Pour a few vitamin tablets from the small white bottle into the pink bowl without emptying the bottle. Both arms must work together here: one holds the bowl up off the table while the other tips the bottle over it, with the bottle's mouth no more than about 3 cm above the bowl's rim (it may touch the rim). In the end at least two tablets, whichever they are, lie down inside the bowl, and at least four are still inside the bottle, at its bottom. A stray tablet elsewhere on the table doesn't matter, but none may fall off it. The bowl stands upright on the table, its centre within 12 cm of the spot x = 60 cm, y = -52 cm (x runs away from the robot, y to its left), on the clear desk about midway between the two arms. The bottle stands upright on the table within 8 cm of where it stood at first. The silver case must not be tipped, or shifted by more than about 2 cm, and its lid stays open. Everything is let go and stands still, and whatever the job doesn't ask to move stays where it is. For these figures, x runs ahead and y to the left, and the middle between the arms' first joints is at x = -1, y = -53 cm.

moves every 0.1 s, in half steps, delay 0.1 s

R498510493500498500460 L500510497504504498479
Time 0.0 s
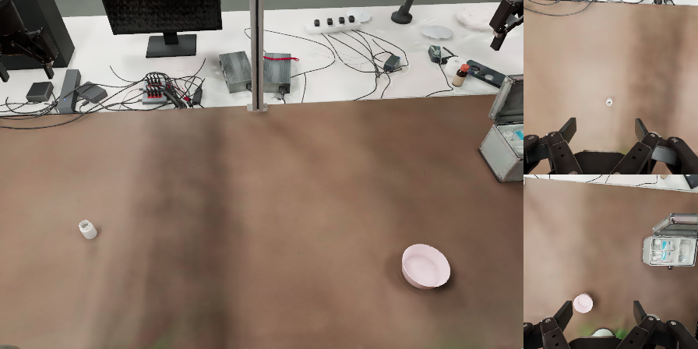C551 R633617430502600495599499515089e644577321 L375627416499600499599501512088e380576300

R497522488499496502460 L498520493506508495479
R490544473499490504460 L493542485512516491483
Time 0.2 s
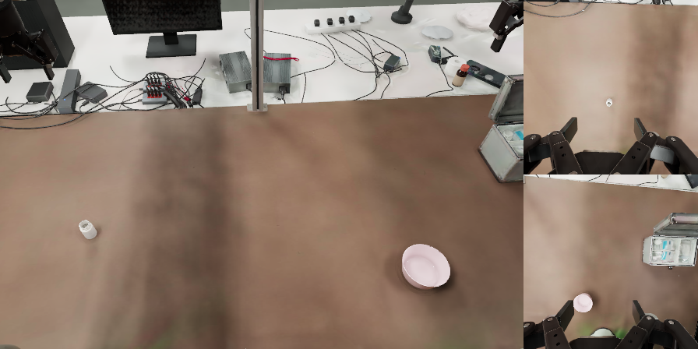C551 R633619429502600494599499517077e644577319 L375629416501600501600499509075e380575298

R487556463499486504466 L491556481517522487492
R485578449501482506475 L491578476523528482500
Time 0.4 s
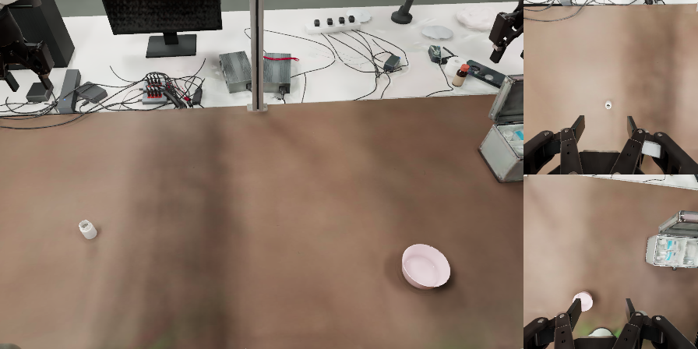C551 R632623427501600494598501521063e644576316 L374633415504600504600496503067e381574294

R481590444500480507484 L490588470527532480500
R481600439500480507493 L486594468530534480500
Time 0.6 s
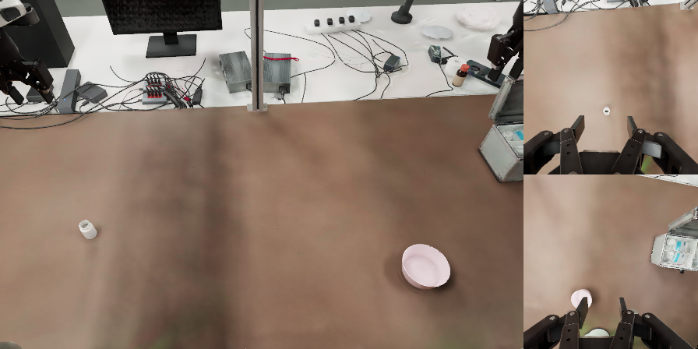C551 R630631422499600493596503528046e644574309 L373641412512599512599489491067e382572286

R482598440500480507500 L490592470530536480500
R479596440500478507500 L491592471528536478500
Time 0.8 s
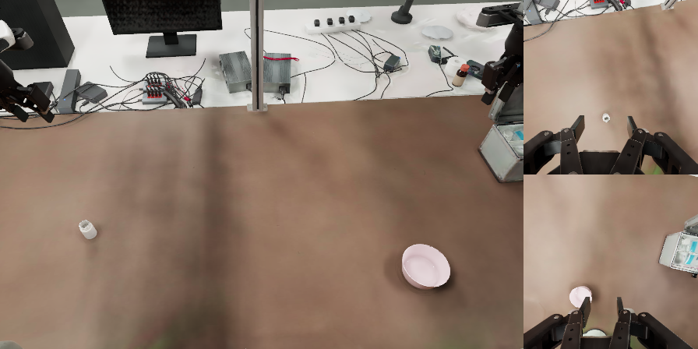C551 R628642415497600492594506535042e645573302 L372651409521596520596484476067e382572280

R479596440498478509500 L490590473528536478500
R481596441498478509500 L490590473529536477500
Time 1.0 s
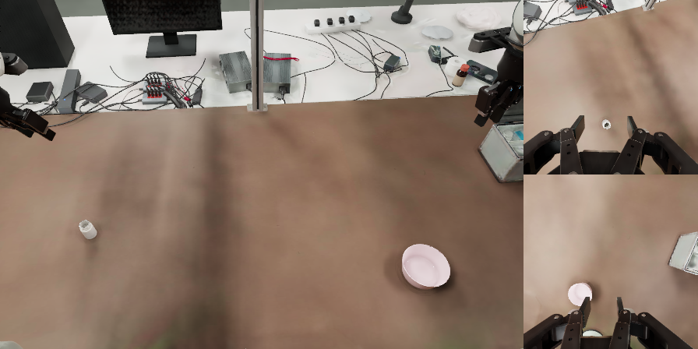C551 R626652409495599491590508543042e645573297 L370661406531592525590480462067e382571277

R482596440500480507500 L491588471529536477500
R482594440500480507500 L489590475528536478500
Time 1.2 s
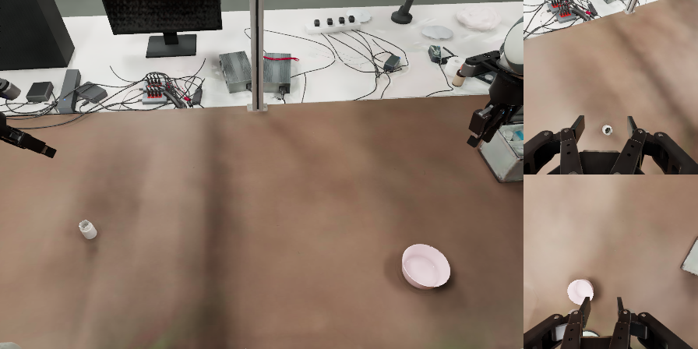C551 R624665401493599489585512551042e645572292 L369673401545584530580477444067e379572279

R479594440500478507500 L489590477528536478500
R480596443498478509500 L491588476528536478500
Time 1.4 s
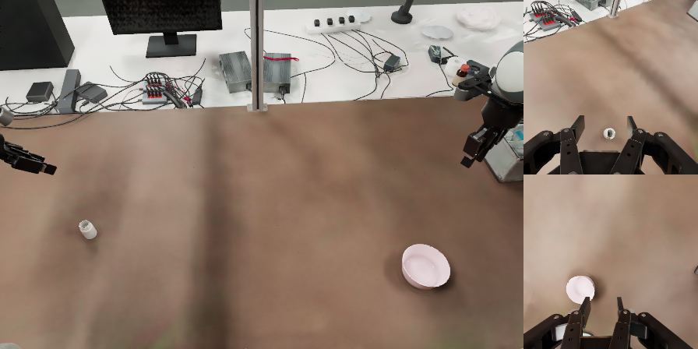C551 R622672396492599488581514557042e645572290 L368680399553579531572477434067e377572282

R481596441498478509500 L489588475529536477500
R481596441500480507500 L489588475528536478500
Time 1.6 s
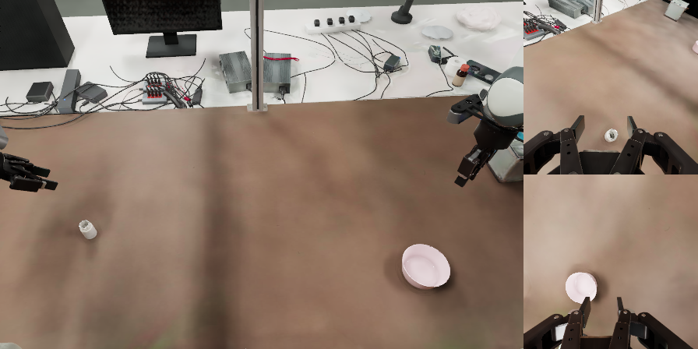C551 R620685388490598485574518565042e645572289 L367692395566569530557480421067e373574292

R481594441500480507500 L487586478528536478500
R479594440500478507500 L485586479528534478500
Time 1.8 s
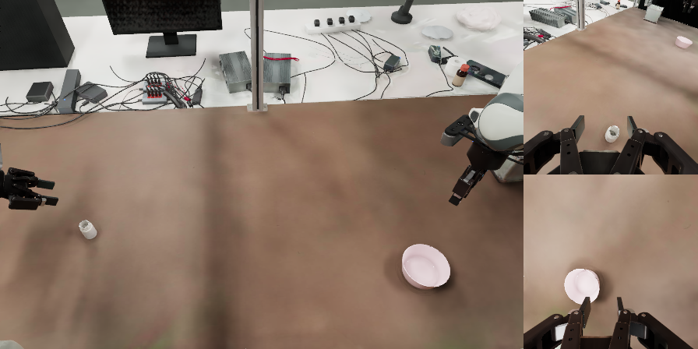C551 R618695382489598484568519570042e646572289 L366702392575561527544485412067e367579302

R480592443497480508500 L485584477528534478500
R483580455498484506500 L487572481523530482500
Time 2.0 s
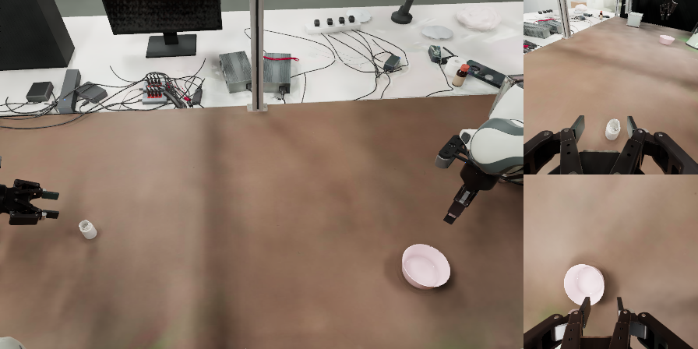C551 R616702377488598482564521574042e645572290 L365709390581554524535490407067e363583310

R484568464498486506500 L489558485519526484500
R489544475501490506500 L494536491513518489500
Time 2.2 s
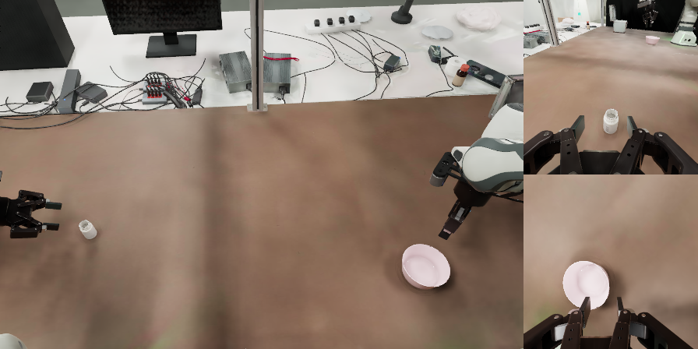C551 R615711372487597481559523578042e645572294 L364717387586547520525496403067e357590318

R491530481500494503500 L493526492508512493500
R496510495 L497508498504506498500
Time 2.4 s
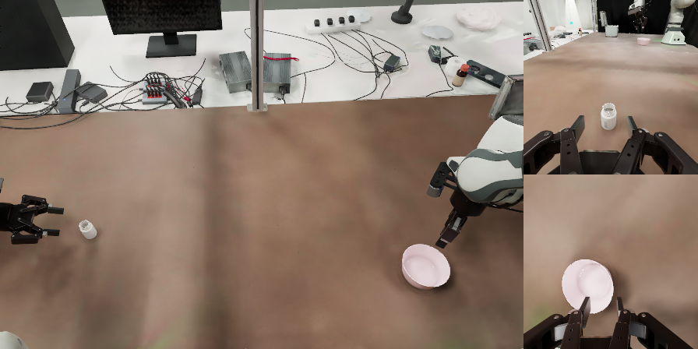C551 R614715369486597480556524579042e644572296 L363721386589543517519499402067e354595322

R498504499
hold
